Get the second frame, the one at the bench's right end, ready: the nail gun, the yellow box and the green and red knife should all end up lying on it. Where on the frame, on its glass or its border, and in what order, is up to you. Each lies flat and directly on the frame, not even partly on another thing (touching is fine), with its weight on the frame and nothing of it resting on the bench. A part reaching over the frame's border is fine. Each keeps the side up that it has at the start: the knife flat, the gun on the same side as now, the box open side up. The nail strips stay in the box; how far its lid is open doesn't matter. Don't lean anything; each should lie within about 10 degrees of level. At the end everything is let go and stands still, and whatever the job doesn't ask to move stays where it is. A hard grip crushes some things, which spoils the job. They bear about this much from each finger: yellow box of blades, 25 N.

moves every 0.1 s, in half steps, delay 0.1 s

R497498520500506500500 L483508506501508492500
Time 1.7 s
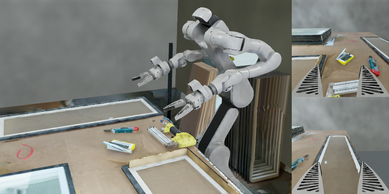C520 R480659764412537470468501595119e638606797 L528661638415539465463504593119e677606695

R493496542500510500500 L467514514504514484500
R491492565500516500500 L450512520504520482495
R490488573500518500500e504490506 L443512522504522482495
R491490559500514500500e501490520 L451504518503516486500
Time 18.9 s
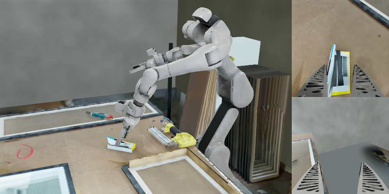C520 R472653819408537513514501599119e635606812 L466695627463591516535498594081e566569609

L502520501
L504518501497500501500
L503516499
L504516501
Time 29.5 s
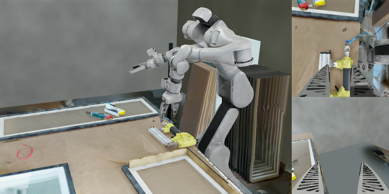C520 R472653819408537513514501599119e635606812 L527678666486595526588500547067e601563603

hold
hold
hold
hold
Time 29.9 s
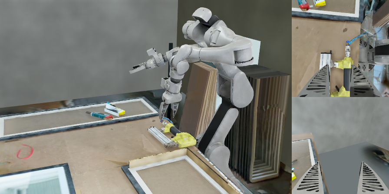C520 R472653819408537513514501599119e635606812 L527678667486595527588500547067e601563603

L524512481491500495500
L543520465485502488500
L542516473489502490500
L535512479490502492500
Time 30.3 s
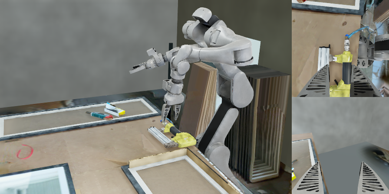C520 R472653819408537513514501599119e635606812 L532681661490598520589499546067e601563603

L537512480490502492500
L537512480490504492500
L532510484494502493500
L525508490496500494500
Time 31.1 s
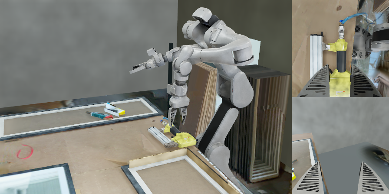C520 R472653819408537513514501599119e635606812 L540684656496599512589498545067e600562603

L516504497e489486502
L514504497497500497500e487482501
L490490488
L507500492497500497500
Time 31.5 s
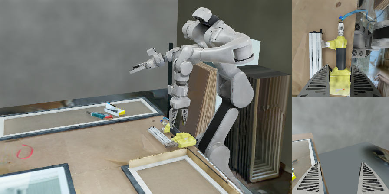C520 R472653819408537513514501599119e635606812 L541685654497599510589498545067e599560604

L513502500e489490502
L508502501
hold
hold
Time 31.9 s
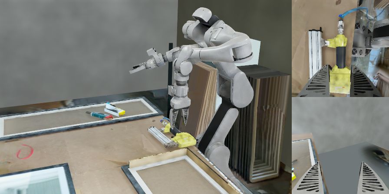C520 R472653819408537513514501599119e635606812 L542685653499600509589497545067e598559604

L503500503
L503500503
hold
hold
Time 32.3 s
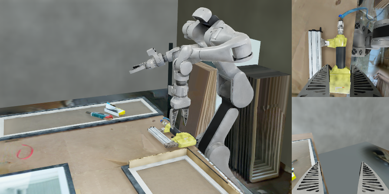C520 R472653819408537513514501599119e635606812 L542685654499600509589497545067e597560604

hold
L502524501
L504542501
L509546503
L507528505e476490502
L505522504e473484503
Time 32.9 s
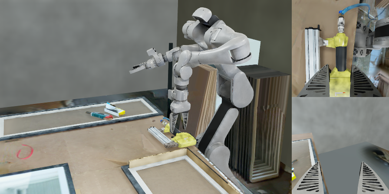C520 R472653819408537513514501599119e635606812 L543692654499600509589497545067e595561604

L492518497
L499520497
L506520502
L504518501e475484506
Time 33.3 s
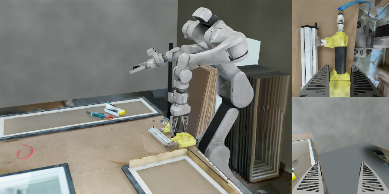C520 R472653819408537513514501599119e635606812 L542695654499600509589497545067e591559604

L504512501e474476507
L489502494
L492504497
L500510500
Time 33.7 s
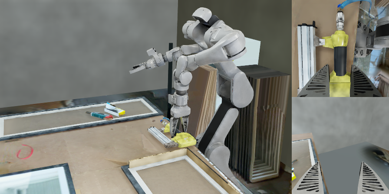C520 R472653819408537513514501599119e635606812 L543698654499600509589497545067e587557605

L502512501
L502510501e483490505
L502506501e485488505
hold
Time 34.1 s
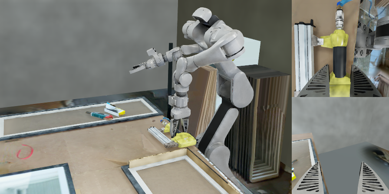C520 R472653819408537513514501599119e635606812 L543700654499600509589497545067e585557605

hold
hold
hold
L502500501500502500460
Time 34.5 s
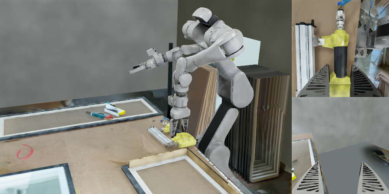C520 R472653819408537513514501599119e635606812 L543700654499600509589497545067e584556605

L502500501500502500460
L498498499500500500460
L498498499500500500461
L500498500500500500461
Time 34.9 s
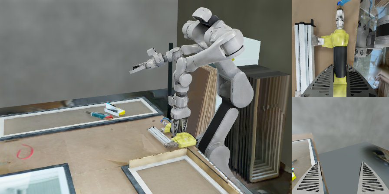C520 R472653819408537513514501599119e635606812 L543700654499600509589497545040e584556605

L500500500500500500461
L498494499
L500488500
L484488490
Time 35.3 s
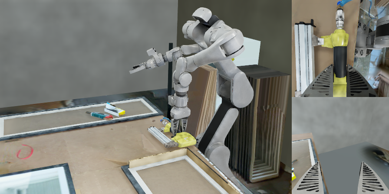C520 R472653819408537513514501599119e635606812 L543699654499600509589497545040e584555606

L468494482
L452496474
L456500475
L478468485
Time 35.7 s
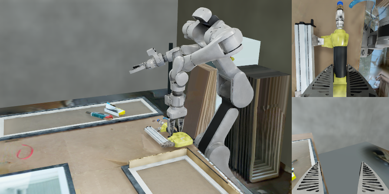C520 R472653819408537513514501599119e635606812 L536698650499600509589496545040e584552606

L491434495
L492412499
L486406497
L489424496
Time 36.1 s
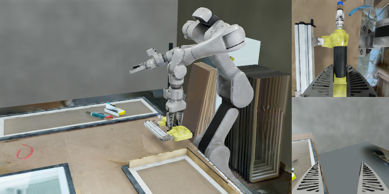C520 R472653819408537513514501599119e635606812 L537683650501600510589495545040e588547607

L489444496
L492472497
L494490498
hold
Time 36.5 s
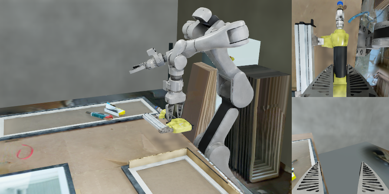C520 R472653819408537513514501599119e635606812 L535677650499600509589496545040e591543608

hold
L490500528
L479500556
L491512559499504497490
L504518559500504494490
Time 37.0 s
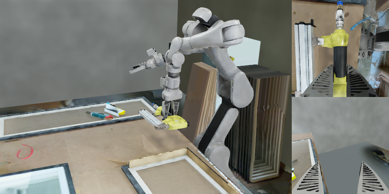C520 R472653819408537513514501599119e635606812 L530675656497600509589499545040e586542609

L489510564
L480508567e412482538
L491510541e437482532
L483506545
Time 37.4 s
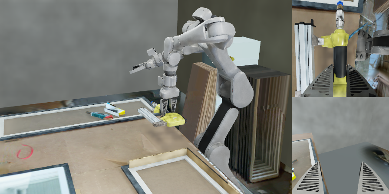C520 R472653819408537513514501599119e635606812 L528677670499600510590496543040e569539616

L474502559
L471504573500504500490
L485506546
L485506548
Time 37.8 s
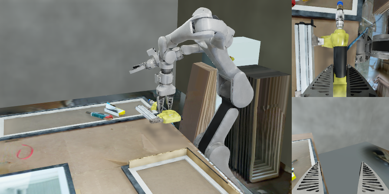C520 R472653819408537513514501599119e635606812 L524677680499600509591497542040e558537624

L480502561
L470502574
L480504548
L482504549
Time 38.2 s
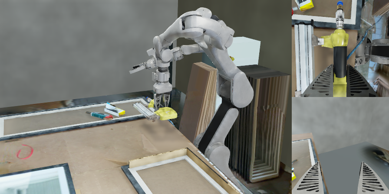C520 R472653819408537513514501599119e635606812 L520677690499600509591497542040e550536631

L478502560
L470502574502502501490
L482504549
L484504549
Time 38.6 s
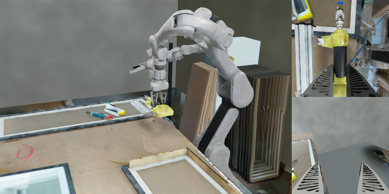C520 R472653819408537513514501599119e635606812 L516677702499600509591497541040e541536642

L479502563
L470502576500502500490
L481502551e475514540
L484502549e476516536
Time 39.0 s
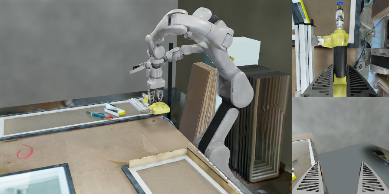C520 R472653819408537513514501599119e635606812 L511677714499600509591497541040e536537652

L483504558
L475502574502502501490
L484502549
L488502551
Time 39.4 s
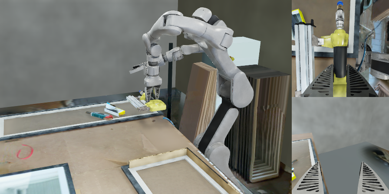C520 R472653819408537513514501599119e635606812 L507678724499600509592497540040e532540661

L483502564
L475502578
L488502551
L490504552
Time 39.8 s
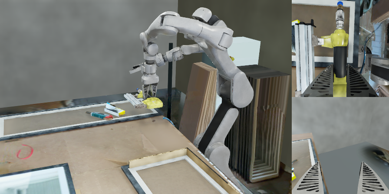C520 R472653819408537513514501599119e635606812 L503678735499600509592497540040e530542672

L484504562499502497490
L478504577
L486504550
L488520545
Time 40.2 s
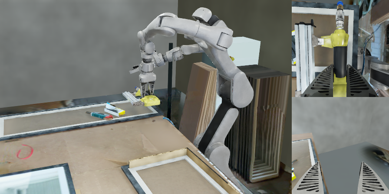C520 R472653819408537513514501599119e635606812 L499679746500600509592497539040e529546684

L483534553
L482538560
L494526540502502501490
L499532521
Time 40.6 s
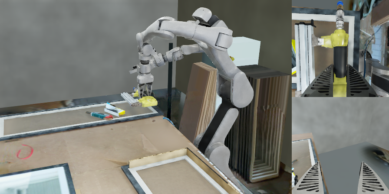C520 R472653819408537513514501599119e635606812 L496685755500600509592497538040e528551692

L496538511
L498536510
L500528513e493534502
L498522510e492532499
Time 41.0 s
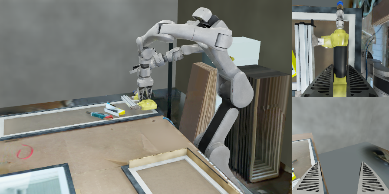C520 R472653819408537513514501599119e635606812 L496691756499600509592497538040e528555694

L502518507
L501514503
L497512503
L495512502
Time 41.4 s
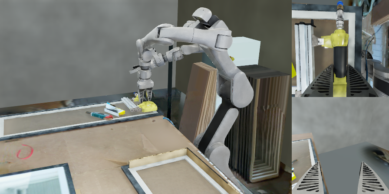C520 R472653819408537513514501599119e635606812 L496694757500600509592497538040e527559694

L497512503
L499512504
L497510503
L496506505500500500523e497516497
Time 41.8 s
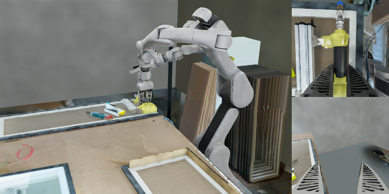C520 R472653819408537513514501599119e635606812 L496696757500600509592497538040e527561694

L496502505500500500523e497514497
L501502503501498498522
L501504498500498500505
hold
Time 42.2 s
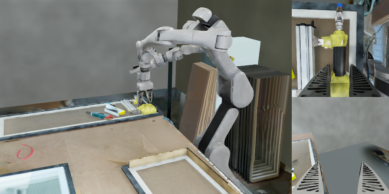C520 R472653819408537513514501599119e635606812 L496696757499600509592497538061e526562694

L504502501
hold
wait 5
L501466498
L500434496
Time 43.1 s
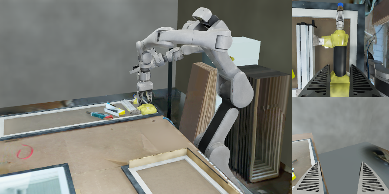C520 R472653819408537513514501599119e635606812 L497694758500600510592496539061e527560693

L493408485
L492400480
L492416482
L491438484
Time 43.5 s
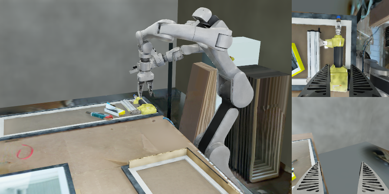C520 R472653819408537513514501599119e635606812 L496677756500599510592496539061e528551690

L493468489
L498488493e508480507
L501498496e505488508
hold
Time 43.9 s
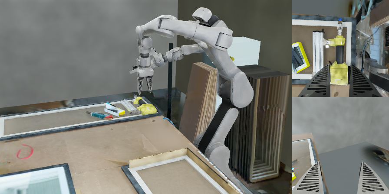C520 R472653819408537513514501599119e635606812 L496673755500600509592497539061e529547689

hold
hold
hold
hold
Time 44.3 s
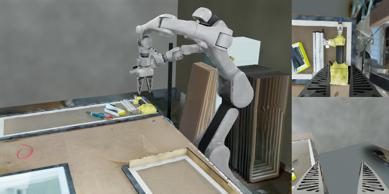C520 R472653819408537513514501599119e635606812 L496673755500600509592497539061e529546690

hold
hold
hold
hold
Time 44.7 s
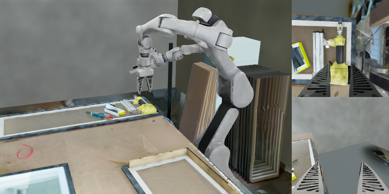C520 R472653819408537513514501599119e635606812 L496673755500600509592497538061e530546690

hold
hold
hold
hold
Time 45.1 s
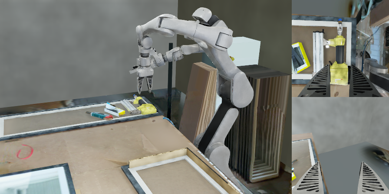C520 R472653819408537513514501599119e635606812 L496673755500600509592497539061e530546690

done
